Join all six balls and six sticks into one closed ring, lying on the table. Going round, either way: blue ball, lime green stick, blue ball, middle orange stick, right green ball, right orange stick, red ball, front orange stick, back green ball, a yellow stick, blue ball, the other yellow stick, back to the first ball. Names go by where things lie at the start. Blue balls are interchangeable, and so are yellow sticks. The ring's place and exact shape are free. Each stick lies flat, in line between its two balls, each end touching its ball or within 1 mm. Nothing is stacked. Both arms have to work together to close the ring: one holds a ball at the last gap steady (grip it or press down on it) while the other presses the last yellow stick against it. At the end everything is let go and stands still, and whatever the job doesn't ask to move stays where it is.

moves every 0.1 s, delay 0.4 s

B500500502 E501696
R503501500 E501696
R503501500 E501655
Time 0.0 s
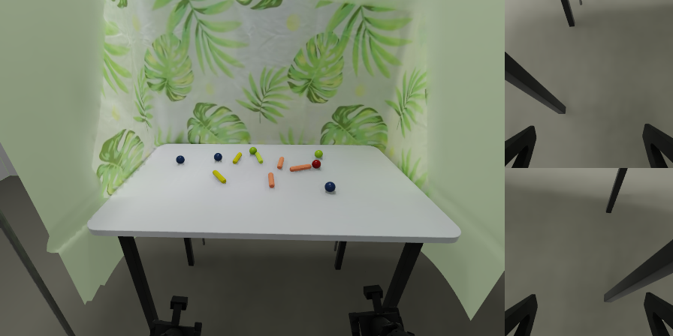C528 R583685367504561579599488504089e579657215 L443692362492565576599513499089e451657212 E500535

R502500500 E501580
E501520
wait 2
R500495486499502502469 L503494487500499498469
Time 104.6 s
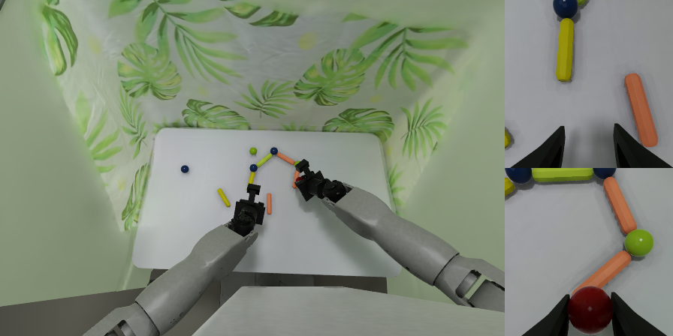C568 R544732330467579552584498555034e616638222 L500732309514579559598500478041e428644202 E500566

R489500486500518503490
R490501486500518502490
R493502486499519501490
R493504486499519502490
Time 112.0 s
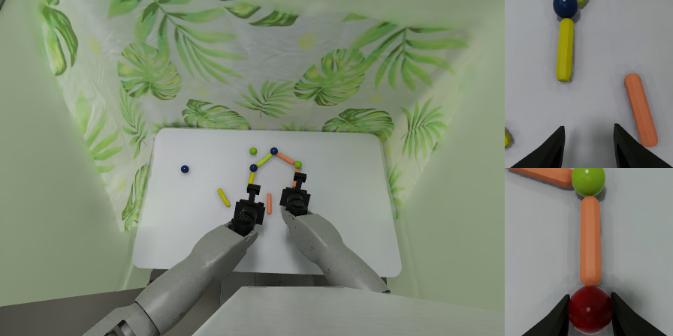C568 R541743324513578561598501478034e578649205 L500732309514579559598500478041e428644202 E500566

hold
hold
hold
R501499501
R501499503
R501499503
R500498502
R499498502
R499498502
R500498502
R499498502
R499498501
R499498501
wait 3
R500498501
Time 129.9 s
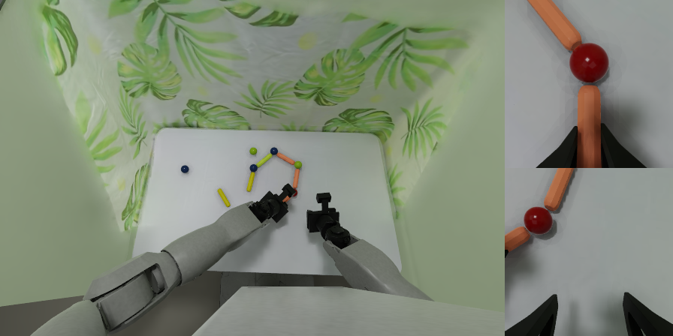C568 R558732301494579560600500509054e611639185 L529744313548579539564500423018e434643231 E500566

hold
hold
hold
hold
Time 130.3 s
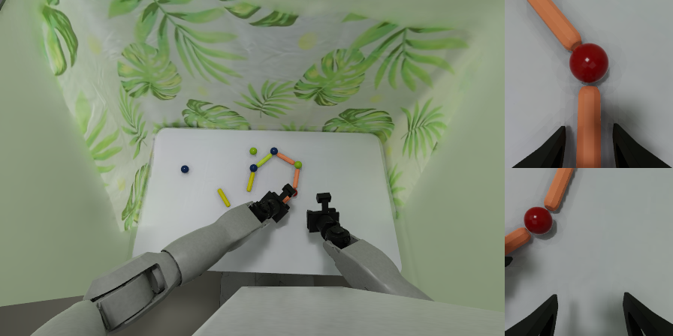C568 R558732301494579560600500509054e611639185 L530744313548579539564500423041e434643231 E500566

L496485498
L493471496
L486466510500496500518
L474473527500492501518
L473486535500492501510
L478494534500493500500
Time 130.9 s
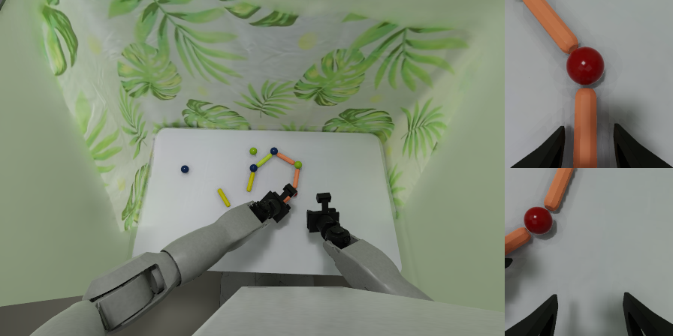C568 R558732301494579560600500509054e611639185 L531738312549578539563499422041e432643231 E500566

L481498532500494500500
L483499530500495500500
L484498531500495500500
L484497531500494500500
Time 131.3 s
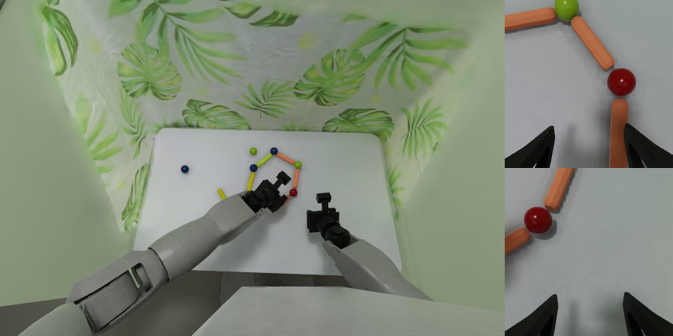C568 R558732301494579560600500509054e611639185 L522732324544579543570500429058e428641232 E500566

L482496534500494500500
L481497534500494500500
L482498532500494500500
L482498532500494499500
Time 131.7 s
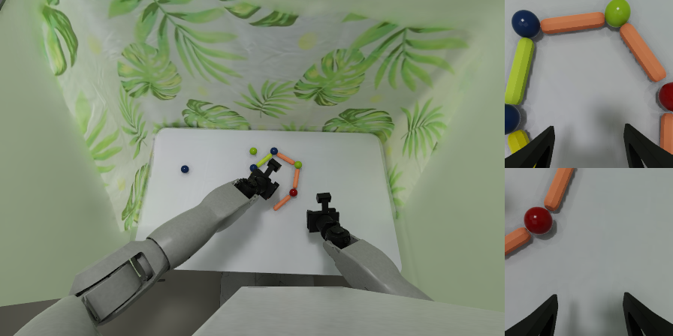C568 R558732301494579560600500509054e611639185 L515732335540579546575500434058e429640237 E500566

L483498532500494499500
L483497532500494500500
L485496530500495500500
L489497525500496500500
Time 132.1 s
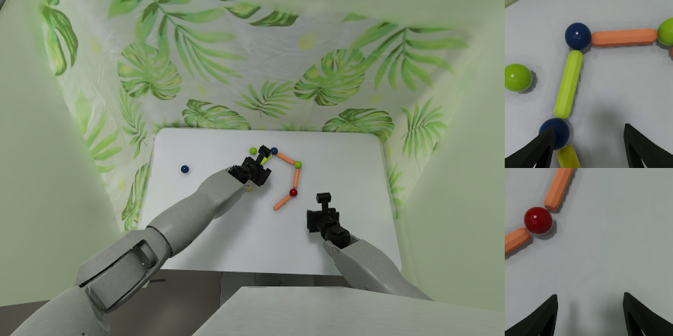C568 R558732301494579560600500509054e611639185 L507732348537579549580500440058e432639242 E500566

L491497520500497500500
L493498515500497499500
L494498512
L494498510
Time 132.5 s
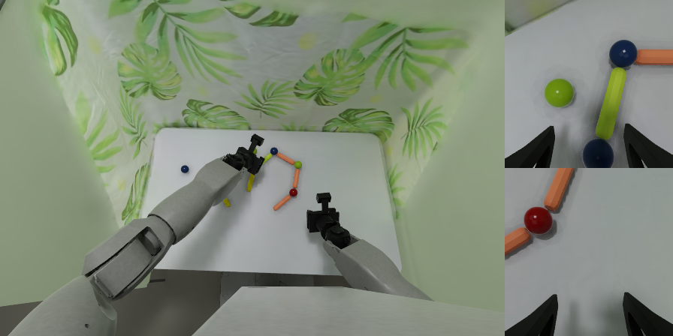C568 R558732301494579560600500509054e611639185 L501732359533580551584500446058e435638248 E500566

L495498508500498500500
L497498506
L501501503
L503504502
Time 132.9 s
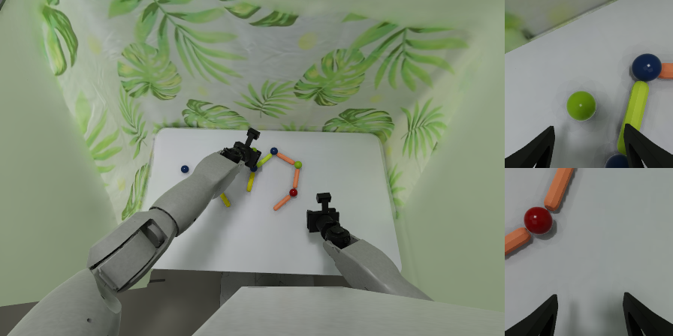C568 R558732301494579560600500509054e611639185 L498732364532579552585500448058e437637251 E500566

L503504501
L502503502
L502502502
hold
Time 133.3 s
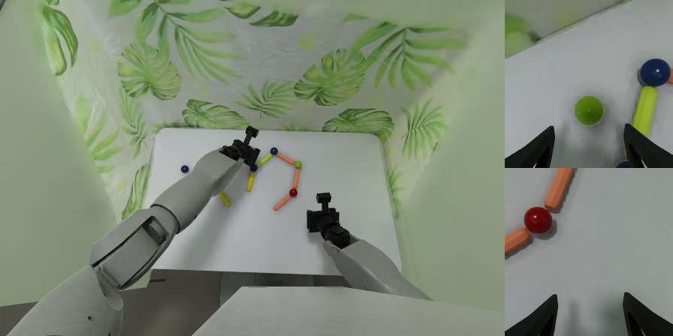C568 R558732301494579560600500509054e611639185 L498733366531579552586500449058e438637252 E500566

L501498501
L501498500
hold
hold
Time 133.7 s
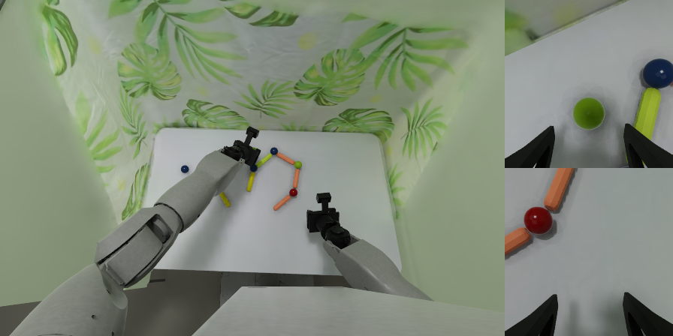C568 R558732301494579560600500509054e611639185 L498734366531579552586499450058e440637253 E500566

L502506504
L504512507500501500500
L506512509
L507506508
L506504507
L503506504
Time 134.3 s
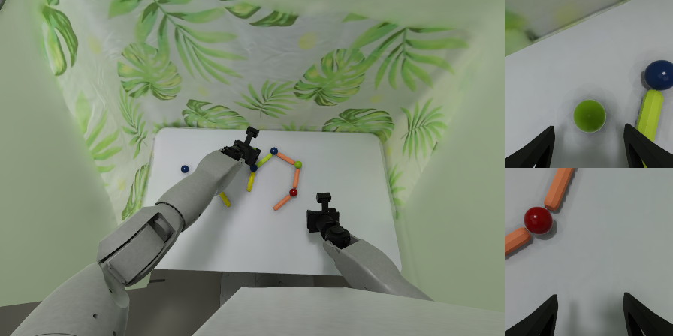C568 R558732301494579560600500509054e611639185 L498738367531579552586499450058e442637254 E500566

L501507503
L502506502
L502503503
L503502503
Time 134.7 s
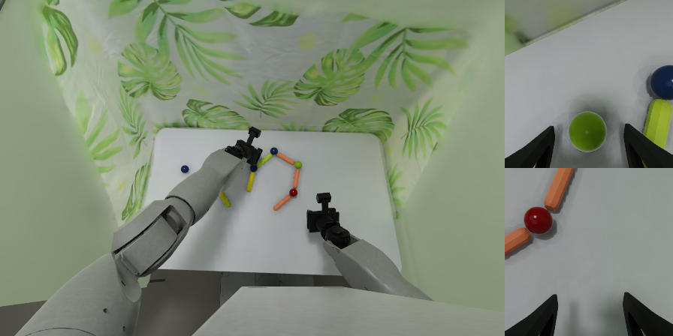C568 R558732301494579560600500509054e611639185 L500741369532579552586499449058e448636258 E500566

L502503503
L501502502500500501468
L501500501500500501468
L501498501500500500481
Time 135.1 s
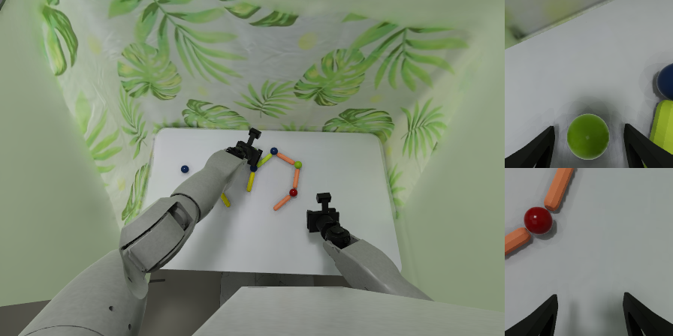C568 R558732301494579560600500509054e611639185 L501743370532579552586499449058e452635259 E500566

L500498501500500500493
L499498501500500500493
L499498501500500500493
hold
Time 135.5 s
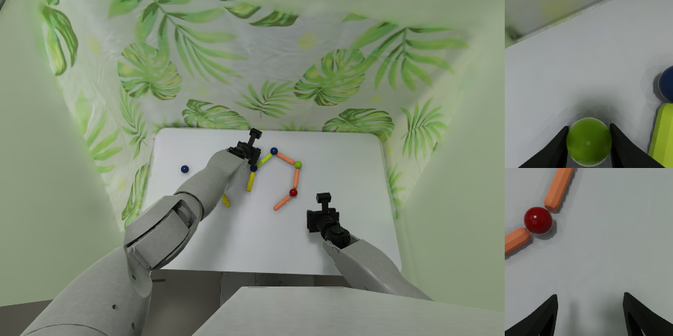C568 R558732301494579560600500509054e611639185 L501744370532579552586499449034e453635260 E500566

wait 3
L497486497
L495473493
L496471482501502500490
L494481470500503501490
L496492467499503501490
L502499463499504500490
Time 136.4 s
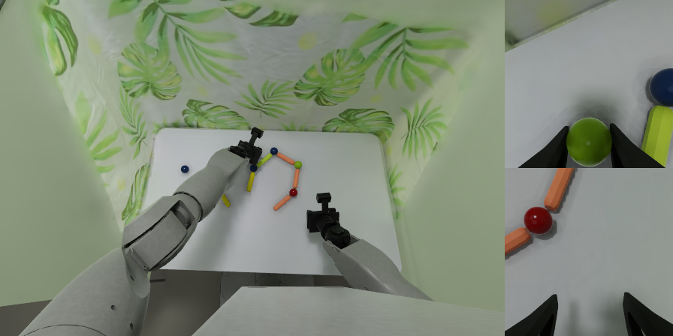C568 R558732301494579560600500509054e611639185 L504737370533579552585499447034e449636258 E500566

L505499462499504500490
L508499460500505499490
L506502458500505500490
L502504458500504501490
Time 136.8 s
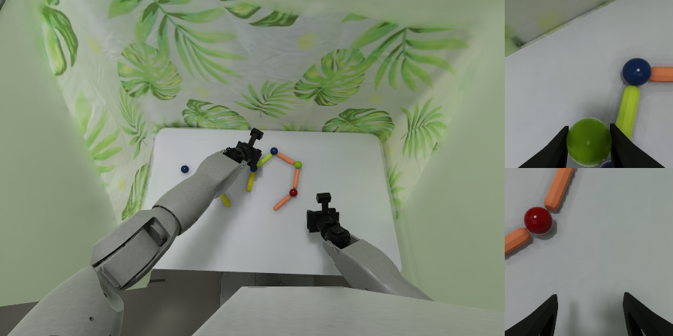C568 R558732301494579560600500509054e611639185 L502732360534579551583500444034e436637249 E500566

L502502459499504500490
L505500460500505500490
L505500460500505500490
L505501460500504500490
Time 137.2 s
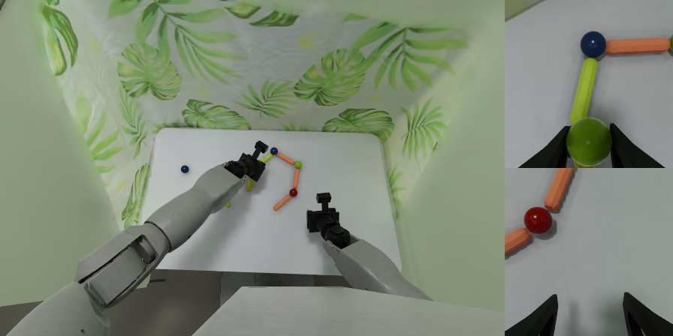C568 R558732301494579560600500509054e611639185 L506732346538579549579499439034e429639241 E500566

L505501459500504500490
L505501459500504500490
L505500460500505500490
L504500461500505500490
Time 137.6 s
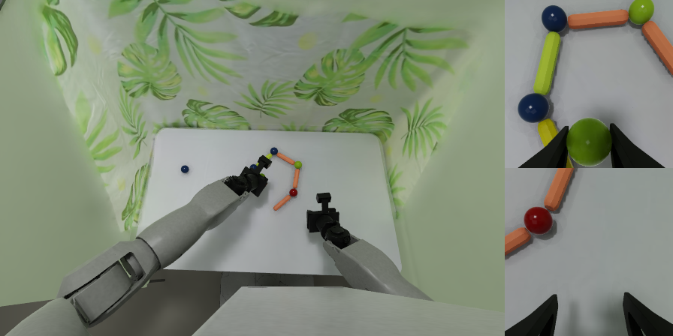C568 R558732301494579560600500509054e611639185 L509732333542578546575499434034e424639234 E500566

L505500461501504500490
L505500461501504500490
L506509464499504500490
L504515473499503500490
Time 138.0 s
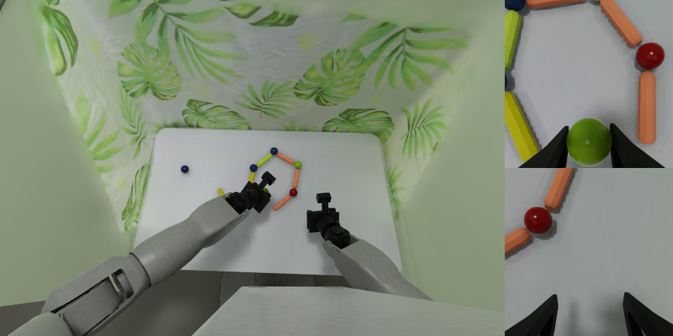C568 R558732301494579560600500509054e611639185 L512732316545578543570499428034e419638226 E500566

L502516482500502500490
L502513486
L505507490500501499490
L506506496
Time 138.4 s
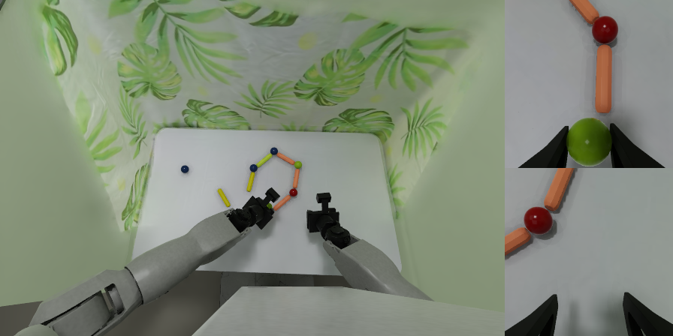C568 R558732301494579560600500509054e611639185 L514735303547578540566499425034e416638221 E500566

L505508499
L503508501
L504506502
L504502503
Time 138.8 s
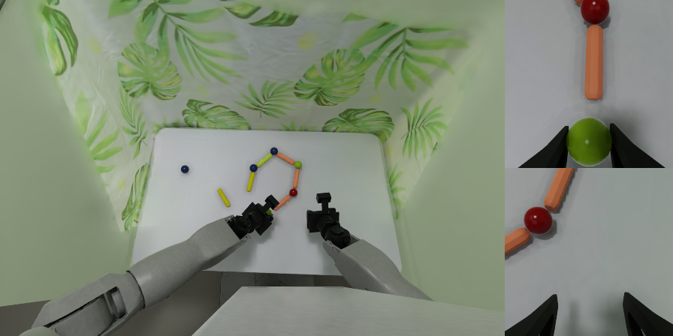C568 R558732301494579560600500509054e611639185 L515739301548578541565500424034e417639220 E500566

L505501503
L506501503
L506501503
L506500502
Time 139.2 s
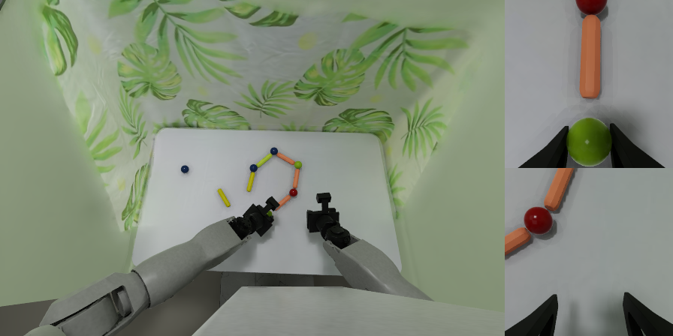C568 R558732301494579560600500509054e611639185 L515743301548578540565499424034e420640221 E500566

L504498501
L503498500
L502499500
L502498500
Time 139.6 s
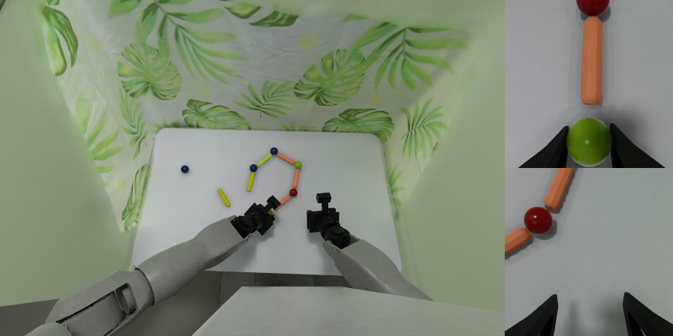C568 R558732301494579560600500509054e611639185 L516744302548578540565499424034e421640222 E500566

L502498499
L502498499
hold
L502499501
L504499503
L505499504
L504499504
L503499502
hold
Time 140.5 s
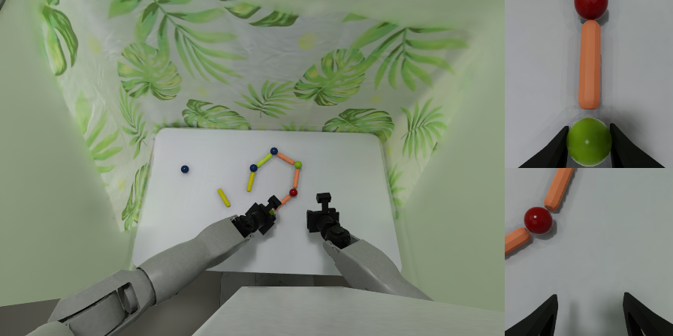C568 R558732301494579560600500509054e611639185 L517744302548578540565499424034e422641222 E500566

hold
hold
hold
hold
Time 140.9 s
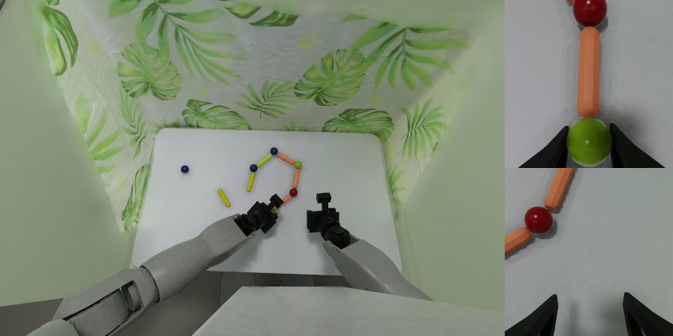C568 R558732301494579560600500509054e611639185 L519744303548578540565499424034e423641223 E500566

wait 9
L501498501
L502498502
L502498501
L501499501
hold
hold
hold
hold
